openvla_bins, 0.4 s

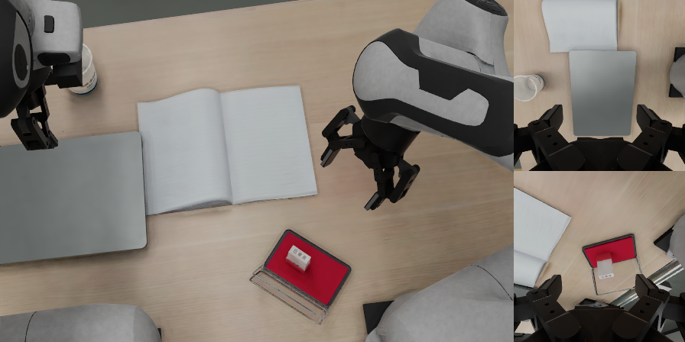R 136 18 949, -36 65 67, 66 69 -31, 85. L -272 -78 836, 1 37 93, 12 92 -37, 85. Camera 1060, 0 -33 -94

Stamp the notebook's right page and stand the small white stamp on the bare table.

114 152 143 117 103 115 255 128 128 128 128 128 128 255
